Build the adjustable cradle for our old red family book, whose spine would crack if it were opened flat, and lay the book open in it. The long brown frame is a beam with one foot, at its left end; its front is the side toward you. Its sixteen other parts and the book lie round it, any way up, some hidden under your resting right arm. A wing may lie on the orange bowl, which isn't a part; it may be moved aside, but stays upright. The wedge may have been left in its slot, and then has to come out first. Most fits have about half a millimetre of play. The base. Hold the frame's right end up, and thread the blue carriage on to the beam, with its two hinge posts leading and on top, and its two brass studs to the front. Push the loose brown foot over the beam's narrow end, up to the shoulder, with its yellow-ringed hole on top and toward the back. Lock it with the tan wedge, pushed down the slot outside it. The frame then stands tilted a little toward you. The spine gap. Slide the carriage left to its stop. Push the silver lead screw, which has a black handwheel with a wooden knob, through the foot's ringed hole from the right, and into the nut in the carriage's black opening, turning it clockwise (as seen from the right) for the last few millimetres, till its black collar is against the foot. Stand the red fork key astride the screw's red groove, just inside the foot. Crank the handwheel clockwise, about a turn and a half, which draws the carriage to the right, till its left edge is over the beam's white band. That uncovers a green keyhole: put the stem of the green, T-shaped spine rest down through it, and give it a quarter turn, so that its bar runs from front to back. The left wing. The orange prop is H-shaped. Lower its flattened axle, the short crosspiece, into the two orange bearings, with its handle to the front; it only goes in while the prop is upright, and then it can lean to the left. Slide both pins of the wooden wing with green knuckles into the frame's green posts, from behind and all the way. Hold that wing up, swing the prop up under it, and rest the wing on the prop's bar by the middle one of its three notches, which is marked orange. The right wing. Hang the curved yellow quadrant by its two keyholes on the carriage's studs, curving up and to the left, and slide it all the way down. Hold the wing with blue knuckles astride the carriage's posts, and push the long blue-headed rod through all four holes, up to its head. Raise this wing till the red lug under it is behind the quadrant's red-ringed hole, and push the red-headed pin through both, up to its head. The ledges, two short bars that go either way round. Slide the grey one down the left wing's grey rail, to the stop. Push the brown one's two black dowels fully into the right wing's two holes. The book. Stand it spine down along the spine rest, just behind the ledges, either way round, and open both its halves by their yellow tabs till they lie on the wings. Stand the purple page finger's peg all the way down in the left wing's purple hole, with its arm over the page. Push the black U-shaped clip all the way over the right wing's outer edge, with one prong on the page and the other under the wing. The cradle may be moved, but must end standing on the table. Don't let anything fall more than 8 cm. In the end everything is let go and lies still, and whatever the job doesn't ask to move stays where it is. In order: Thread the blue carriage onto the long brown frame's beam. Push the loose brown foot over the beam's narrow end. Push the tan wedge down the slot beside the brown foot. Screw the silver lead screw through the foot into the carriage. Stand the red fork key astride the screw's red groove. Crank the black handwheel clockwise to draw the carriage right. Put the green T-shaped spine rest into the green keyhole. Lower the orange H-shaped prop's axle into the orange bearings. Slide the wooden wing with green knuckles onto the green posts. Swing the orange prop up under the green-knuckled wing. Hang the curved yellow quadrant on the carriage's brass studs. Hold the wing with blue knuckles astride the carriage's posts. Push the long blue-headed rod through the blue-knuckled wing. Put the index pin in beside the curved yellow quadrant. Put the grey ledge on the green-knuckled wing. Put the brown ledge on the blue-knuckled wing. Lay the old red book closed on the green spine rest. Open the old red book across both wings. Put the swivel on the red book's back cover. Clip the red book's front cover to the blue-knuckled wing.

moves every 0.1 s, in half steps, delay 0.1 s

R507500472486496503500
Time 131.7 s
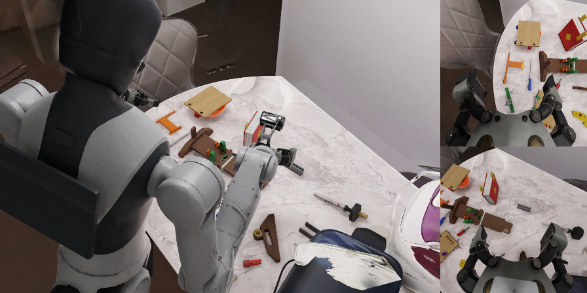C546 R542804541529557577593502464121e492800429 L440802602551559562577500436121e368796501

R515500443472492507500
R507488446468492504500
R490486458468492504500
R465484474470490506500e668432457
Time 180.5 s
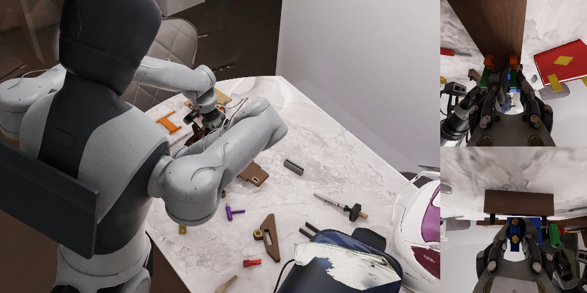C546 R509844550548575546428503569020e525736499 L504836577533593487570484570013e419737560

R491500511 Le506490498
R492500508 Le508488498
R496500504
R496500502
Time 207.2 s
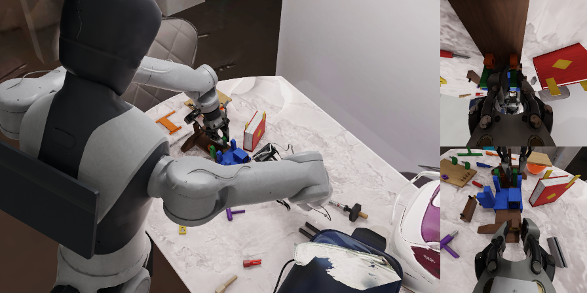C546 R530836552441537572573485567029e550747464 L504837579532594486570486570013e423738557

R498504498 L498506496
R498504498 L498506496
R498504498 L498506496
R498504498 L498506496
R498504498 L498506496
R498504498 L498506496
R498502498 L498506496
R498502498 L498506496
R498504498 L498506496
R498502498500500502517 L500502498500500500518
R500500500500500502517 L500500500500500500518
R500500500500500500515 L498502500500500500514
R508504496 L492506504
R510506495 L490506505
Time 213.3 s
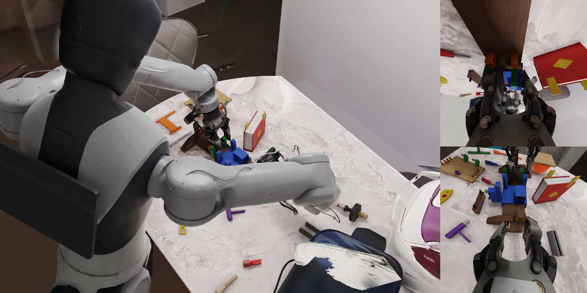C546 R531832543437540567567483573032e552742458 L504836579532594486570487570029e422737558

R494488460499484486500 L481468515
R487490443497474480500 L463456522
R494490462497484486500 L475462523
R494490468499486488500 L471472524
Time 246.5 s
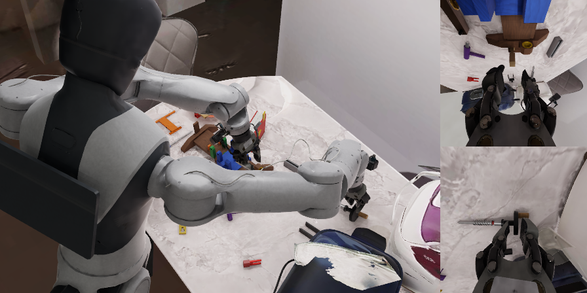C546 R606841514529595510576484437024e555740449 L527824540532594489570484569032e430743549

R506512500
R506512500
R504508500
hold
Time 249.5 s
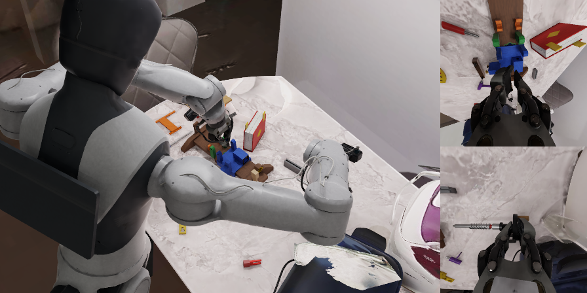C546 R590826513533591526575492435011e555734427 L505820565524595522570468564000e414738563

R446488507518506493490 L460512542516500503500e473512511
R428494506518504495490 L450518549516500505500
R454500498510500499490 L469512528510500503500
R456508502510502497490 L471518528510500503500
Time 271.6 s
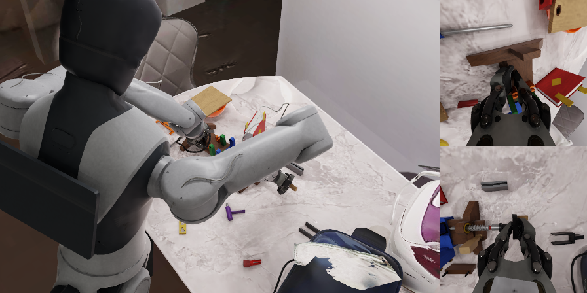C546 R554835536548578540568496427011e547719472 L486843589517586548573456553000e406749564

R504496504500494502490 L497508490
R504496502 L497508490
R502496502 L497508490
L497508490
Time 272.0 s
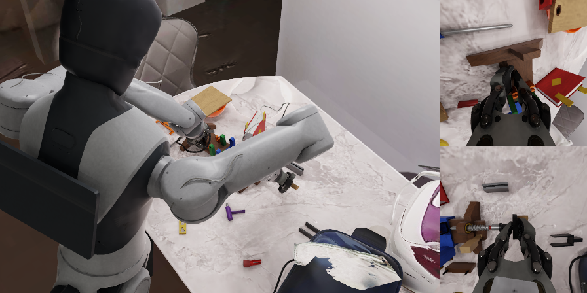C546 R555834536546578542570497428011e547718472 L486843589517586548573456553000e406749564

L497508490
L497508490
L497508490
L497508490
L497508490
L497508490
L497508490
L497508490
L497508490
L497508490
L497508490
R500502502 L497508490
R498500502 L497508490
R500498502 L497508490
R498500500 L497508490
R496502500 L497508490
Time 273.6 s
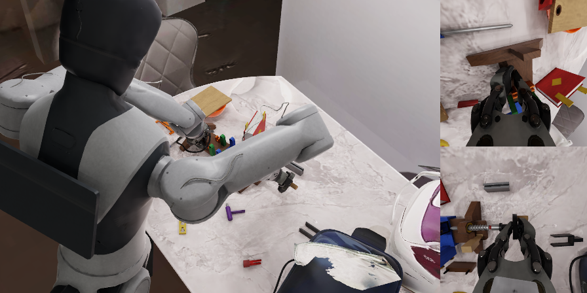C546 R554834536546578542570497429011e547718472 L486843589517586548573456553000e406749564

R498504502 L497508490
R500506502 L497508490
R502504504 L497508490
R502502504 L497508490
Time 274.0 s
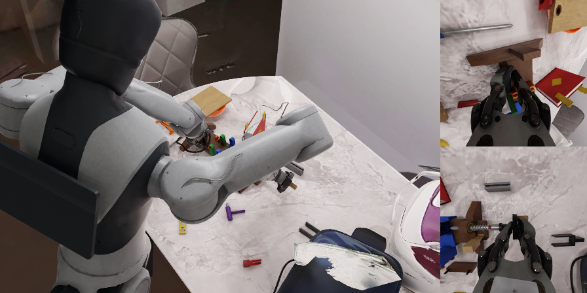C546 R554834537546578542570497429011e547719473 L486843589517586548573456553000e406749564

R500500502 L497508490
R498498500 L497508490
R498500500 L497508490
R496500500 L497508490
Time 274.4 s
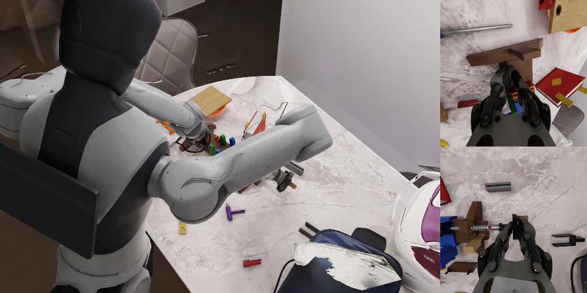C546 R553834537546578542570497429011e547719473 L486843589517586548573456553000e406749564

R496502500 L497508490
R498506502 L497508490
R500504504 L497508490
R500502504 L497508490
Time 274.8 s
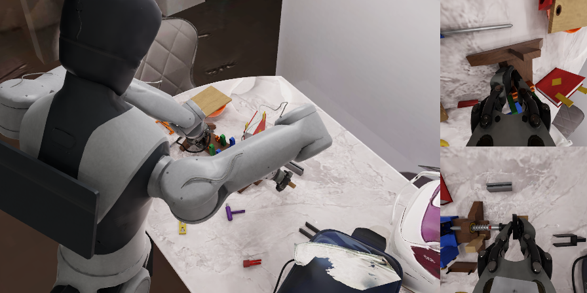C546 R553834538546578542570497429011e547719473 L486843589517586548573456553000e406749564

R498500502 L497508490
R498498500 L497508490
R498500500 L497508490
R498502502 L497508490
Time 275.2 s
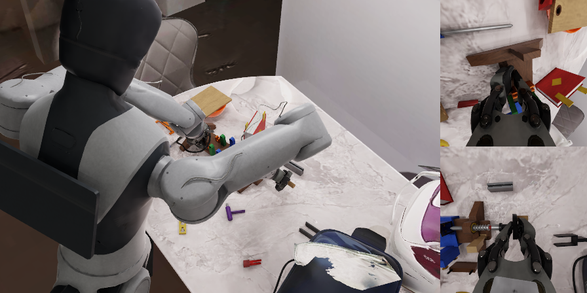C546 R552834538546578542570497429011e547719474 L486843589517586548573456553000e406749564

L497508490
L497508490
L497508490
L497508490
L497508490
L497508490
L497508490
L497508490
L497508490
L497508490
L497508490
L497508490
L497508490
R494500506500500502490 L497508490
R487500513 L497508490
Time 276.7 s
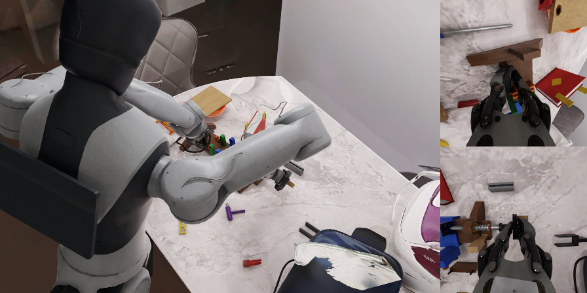C546 R552835539546578542570497428011e546719474 L486843589517586548573456553000e406749564

R483500515 L497508490
R483500515 L497508490
R488500509 L497508490
R490500509 L497508490
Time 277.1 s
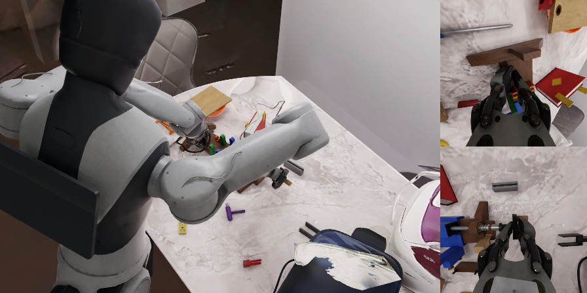C546 R550835541546579542570497428011e546720476 L486843589517586548573456553000e406749564

R490500509 L497508490
R488500509 L497508490
R488500509 L497508490
R489500511e489494517 L497508490
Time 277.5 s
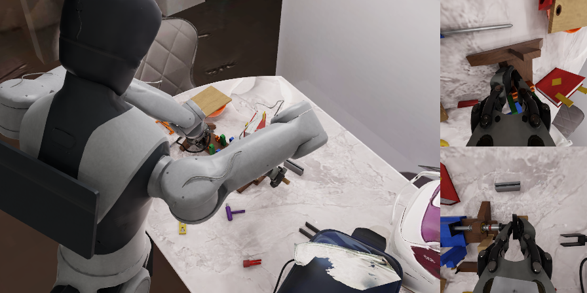C546 R548835542546578542570497428011e545720477 L486843589517586548573456553000e406749564

R489500511e489492517 L497508490
R492498506 L497508490
R496498502 L497508490
L497508490
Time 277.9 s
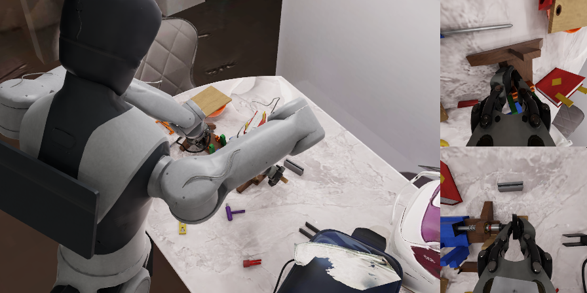C546 R547835543546578542570497428011e543720479 L486843589517586548573456553000e406749564

L497508490
L497508490
L497508490
L497508490
L497508490
L497508490
L497508490
L497508490
L497508490
L497508490
R494500506 L497508490
R491500511 L497508490
R491500511 L497508490
R491500511 L497508490
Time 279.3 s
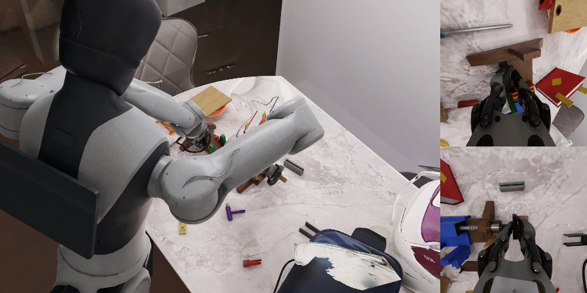C546 R546834544546579541570497428011e543720480 L486843589517586548573456553000e406749564

R485502513 L497508490
R485502513 L497508490
R483502515e487498517 L497508490
R479502517e485498521 L497508490
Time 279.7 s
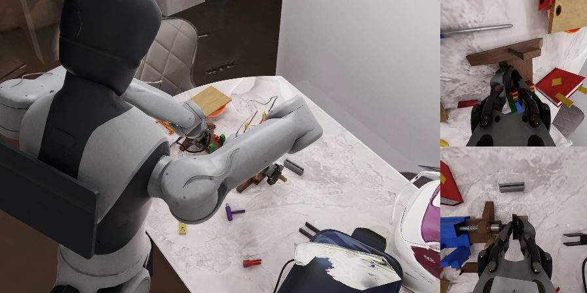C546 R546834544547578540569496428011e542720481 L486843589517586548573456553000e406749564

R479500517 L497508490
R479500515 L499508488
R481502513 L499508488
R481502511 L499508488
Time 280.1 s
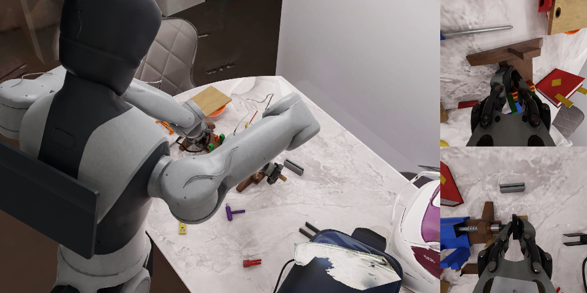C546 R545834546547578541569496428011e541719483 L485843589517586549573456553000e406749564

R492502502 L501508488
R494502500 L501508488
R494502500 L499508486
R494502500 L499508486
R494502500 L499508488
R494502500 L499508488
R494502500 L501508488
R494502500 L501508488
R494502500 L499508486
R494502500 L499508486
R494502500 L499508488
R498502500500500500517 L501508488
R500500500500500500517 L501508488
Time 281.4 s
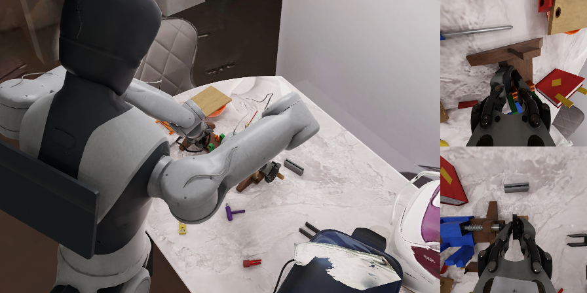C546 R544834547546578542570497428012e541719483 L485843589517586549573456553000e406749564

R502500500500500500514 L499508486
R506498500 L499508486
R508498500 L499508488
R508498500 L499508488
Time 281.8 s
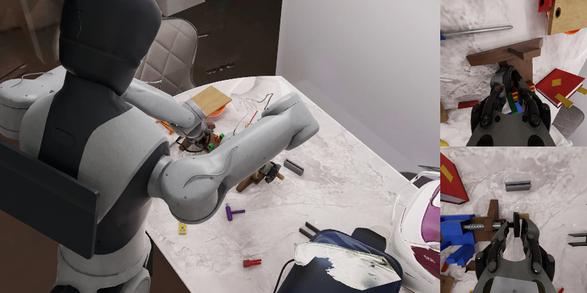C546 R543835547545579542570497429027e541719483 L485843589517586549573456553000e406749564

R508498500 L501508488
R508498500 L499508488
R508498500 L499508486
R508498500 L499508488
R508498500 L499508488
R506498502 L501508488
R504498502 L501508488
L499508486
L499508486
L499508488
R492480492500500500505 L499508488
R481462483500500500505 L501508488
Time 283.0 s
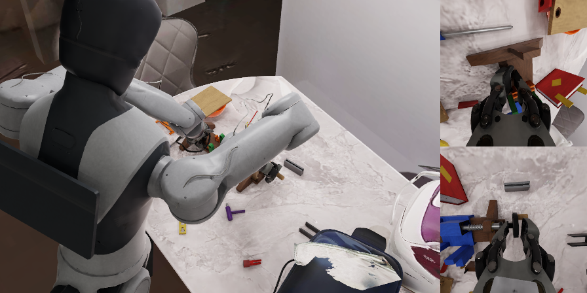C546 R544834546546578542570497428028e541718482 L485843589517586549573456553000e406749564

R483454473502484500500 L499508488
R492452468504470498500 L499508486
R508462464502466498500 L499508488
R510470469502466498500 L499508488
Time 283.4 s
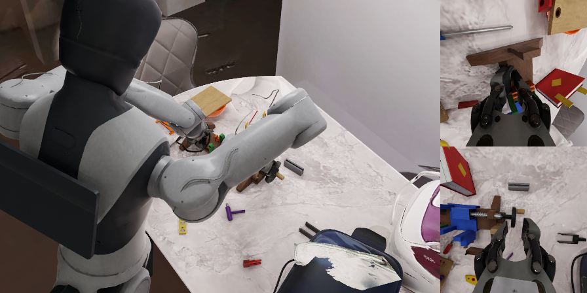C546 R541825542540577550580498440031e543710476 L485843589517586549573456553000e406749564

R515478473502466496500 L499508488
R513484477500466496500 L499508488
R515490481500466496500 L499508488
R515492485502466498500e505480472 L499508488
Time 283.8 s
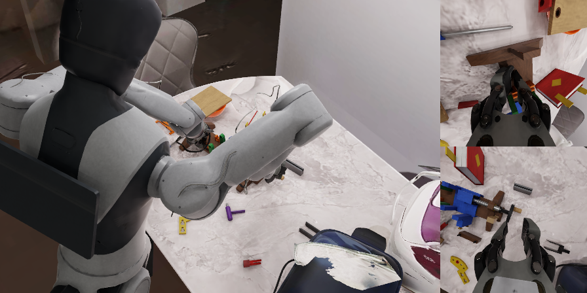C546 R543821538527575561593497463031e544702469 L485843589517586549573456553000e406749564

R517498485502466496500e505488476 L499508488
R521500489502468496500 L499508488
R520502491502466496500 L499508488
R520502493502466496500 L499508488
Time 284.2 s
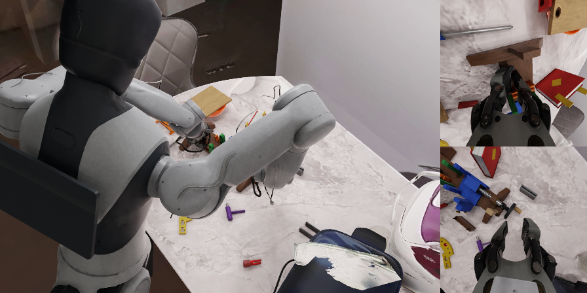C546 R544820536510573567599496490031e544699466 L485843589517586549573456553000e406749564

R520504495502466496500 L499508488
R518504497502466494500 L499508488
R518508495502466494500 L499508488
R516512495502464496500e510520497 L499508488
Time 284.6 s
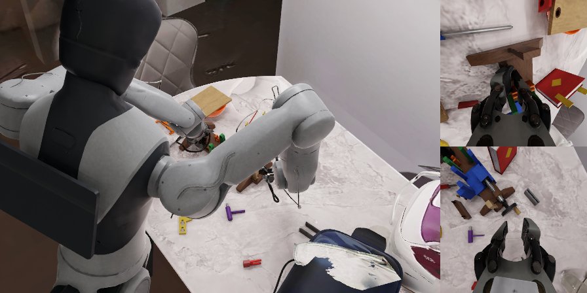C546 R547820535494572570598493516031e544700466 L485843589517586549573456553000e406749564

R518514497502466496500e512526499 L499508488
R518516501504468498500 L499508488
R516522503502466496500 L499508488
R516526503502464496500 L499508488
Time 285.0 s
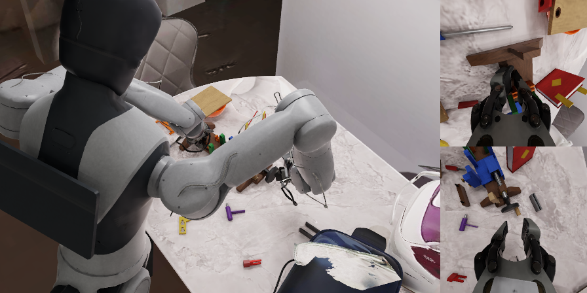C546 R549823535477570567591490541031e546705467 L485843589517586549573456553000e406749564

R513532509502464496500 L499508488
R513538515502464496500 L499508488
R509538518502470498500e505560520 L499508488
R507534516502478498500e503554514 L499508488
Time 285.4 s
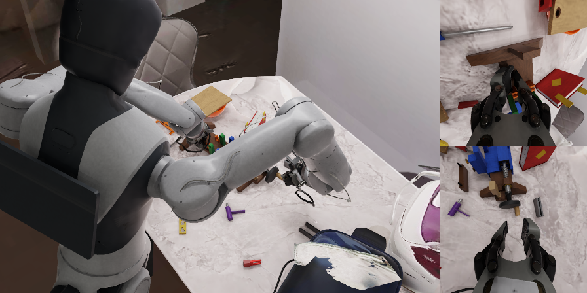C546 R552828536462570560576488563031e546714472 L485843589517586549573456553000e406749564

R505528514502484498500 L499508488
R502522508500488498500 L499508488
R495516510500492500500 L499508488
R491514511 L499508488
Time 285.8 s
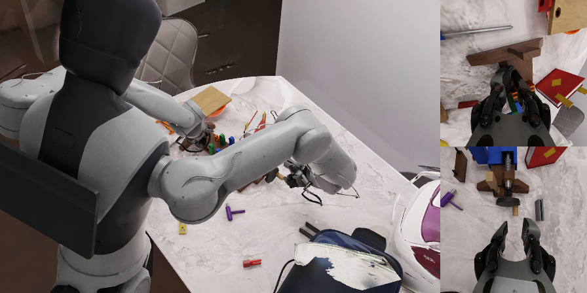C546 R553833539456570556569486571031e546722475 L485843589517586549573456553000e406749564

R489514511 L499508488
R490512509 L499508488
R492512508 L499508488
R492512508 L499508488
